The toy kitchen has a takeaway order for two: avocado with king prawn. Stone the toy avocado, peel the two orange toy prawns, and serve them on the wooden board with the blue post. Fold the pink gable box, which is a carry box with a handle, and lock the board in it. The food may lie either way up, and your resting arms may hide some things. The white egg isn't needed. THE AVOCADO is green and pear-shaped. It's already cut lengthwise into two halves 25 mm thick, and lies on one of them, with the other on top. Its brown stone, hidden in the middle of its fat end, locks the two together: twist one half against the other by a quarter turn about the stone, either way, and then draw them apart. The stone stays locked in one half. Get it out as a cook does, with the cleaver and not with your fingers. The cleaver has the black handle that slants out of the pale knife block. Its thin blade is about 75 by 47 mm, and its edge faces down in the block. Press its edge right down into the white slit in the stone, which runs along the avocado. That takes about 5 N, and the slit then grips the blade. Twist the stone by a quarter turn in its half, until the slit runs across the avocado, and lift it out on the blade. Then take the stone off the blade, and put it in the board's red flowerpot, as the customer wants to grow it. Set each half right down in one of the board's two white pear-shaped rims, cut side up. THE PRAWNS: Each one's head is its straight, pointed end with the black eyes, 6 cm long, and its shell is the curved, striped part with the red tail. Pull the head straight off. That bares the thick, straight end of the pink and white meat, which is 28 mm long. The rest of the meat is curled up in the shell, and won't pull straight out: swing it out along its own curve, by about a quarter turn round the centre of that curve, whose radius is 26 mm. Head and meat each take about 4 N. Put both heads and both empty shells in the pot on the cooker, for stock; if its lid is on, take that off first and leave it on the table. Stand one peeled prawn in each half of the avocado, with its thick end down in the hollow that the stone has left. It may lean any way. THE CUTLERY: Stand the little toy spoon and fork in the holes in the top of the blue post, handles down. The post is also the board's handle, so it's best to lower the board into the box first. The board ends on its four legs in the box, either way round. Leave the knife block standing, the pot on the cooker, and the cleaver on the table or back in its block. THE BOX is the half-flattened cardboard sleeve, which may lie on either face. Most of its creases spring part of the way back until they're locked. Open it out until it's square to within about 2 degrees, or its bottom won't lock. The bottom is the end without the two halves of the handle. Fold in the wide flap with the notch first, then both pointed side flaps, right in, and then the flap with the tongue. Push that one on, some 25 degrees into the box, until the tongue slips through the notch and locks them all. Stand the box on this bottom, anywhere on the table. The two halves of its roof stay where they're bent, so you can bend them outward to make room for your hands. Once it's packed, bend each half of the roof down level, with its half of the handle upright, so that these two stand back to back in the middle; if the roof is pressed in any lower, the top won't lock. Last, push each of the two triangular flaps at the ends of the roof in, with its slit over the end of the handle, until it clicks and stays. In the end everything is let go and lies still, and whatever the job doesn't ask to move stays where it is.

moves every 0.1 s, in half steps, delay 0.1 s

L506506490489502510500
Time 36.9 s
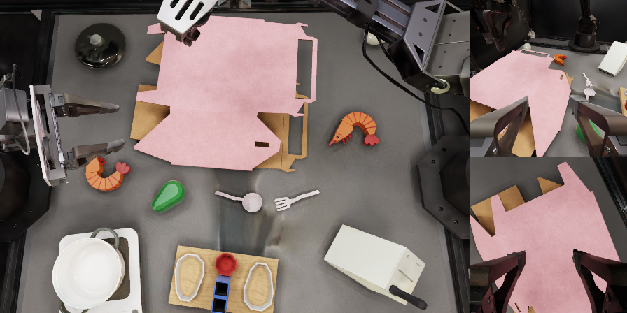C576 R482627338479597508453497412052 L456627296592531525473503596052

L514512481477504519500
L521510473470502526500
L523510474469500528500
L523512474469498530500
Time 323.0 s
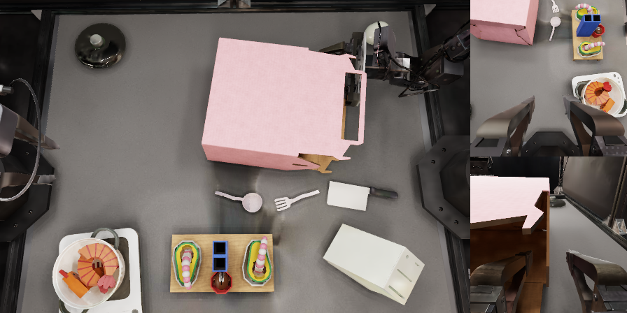C576 R534661340401510513487503401038 L440612277547588500500500600035

R479502499 L507502500
R481502500 L504502500
R487502499 L507502500
R491500499 L507502500
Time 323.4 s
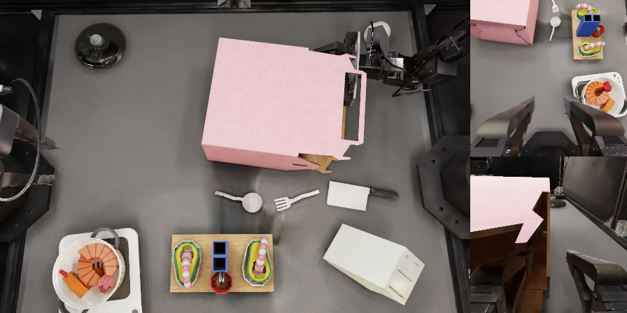C576 R531661340401510513487503401038 L440612277547588500500500600035

R496500500 L507502500
R497500498 L507502500
R497500498 L507502500
R495500497 L506502499
R495498497 L506502499
R497500498 L506500499
R495500497 L507502500
R497498498 L507500500
R495498497 L507502500
R495498497 L506502499
R495498497 L506502499
R497498498 L506502499
L507502500
R497498498498500499462 L507502500
R495498497498500499462 L507500500
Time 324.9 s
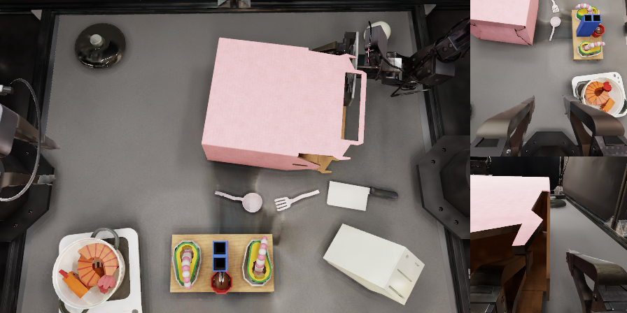C576 R531661341401511513487503401024 L440612277547588500500500600035

R497498498498500499477 L507502500
R497496498 L506502499
R498498496 L506502499
R497496498 L506502499
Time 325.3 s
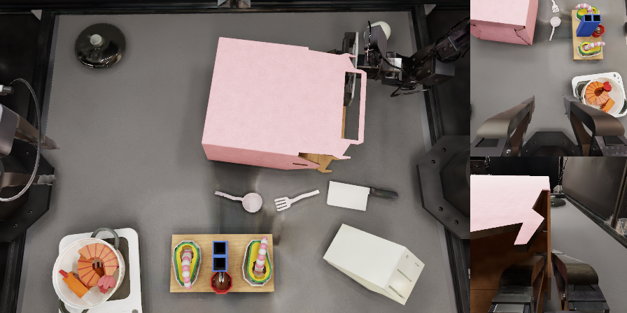C576 R531661341401511513487502401003 L440612277547588500500500600035

R497496498 L507502500
R497496498 L507500500
R497496498 L507502500
R497496498 L506502499
R497496498 L507502500
R496496495 L504502500
R498496496 L507500500
R497472493 L506502499
R496448488 L507502500
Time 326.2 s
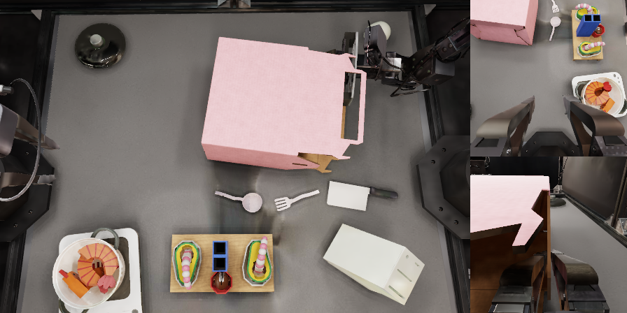C576 R530659341402512513487502401003 L440612277547588500500500600035

R486426477498504492498 L506502499
R477420469492510483498 L506502499
R467422458487516475498 L506502499
R465432457482520472498 L507502500
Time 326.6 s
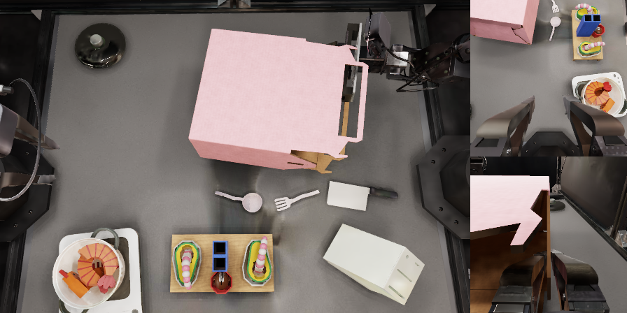C576 R527648337404521518482500402002 L440612277547588500500500600035

R464438459475524475498 L506502499
R464442466472526480498 L506502499
R465446469469528485498 L507502500
R464446475470528488498 L507502500
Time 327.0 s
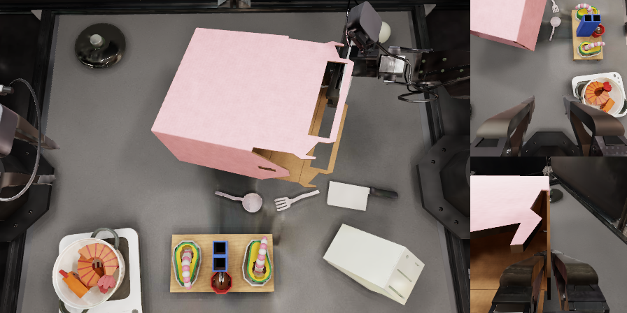C576 R520639329413541527464485408002 L440612277547588500500500600035

R467452477468528492498 L507502500
R468454476466526493498 L506502499
R470456477466526493498 L506502499
R470458477466526493498 L506502499
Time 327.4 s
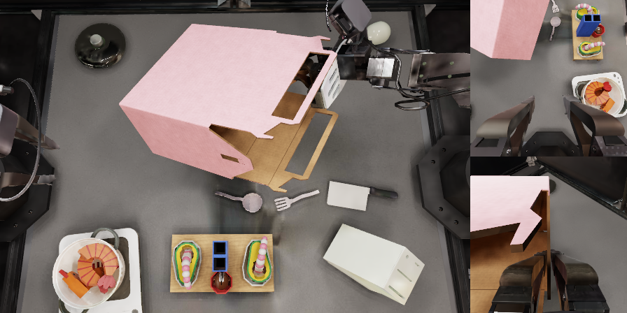C576 R517635325420551531450471418002 L440612277547588500500500600035

R469462478468526492498 L507502500
R470466477468528492498 L507500500
R470468477466528493498 L507502500
R470472477469528493498 L507502500
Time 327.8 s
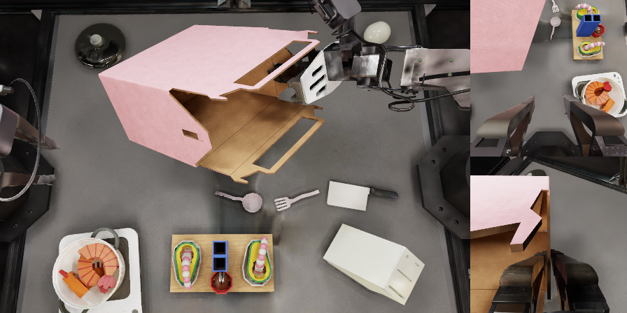C576 R513631321429563532435459436002 L440612277547588500500500600035

R472472478470528491498 L504502500
R472474478471528489498 L507502500
R473476479470528488498 L506502499
R473474479471528489498 L507502500
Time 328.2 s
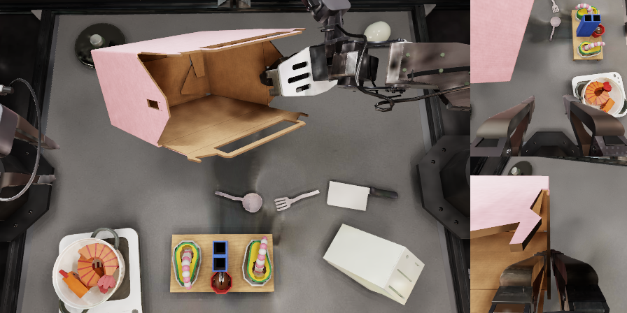C576 R510628318440574531422454458002 L440612277547588500500500600035

R473474479471528489498 L506502499
R474476477472528488498 L506502499
R474476477471528487498 L506502499
R474476477471526487498 L506502499
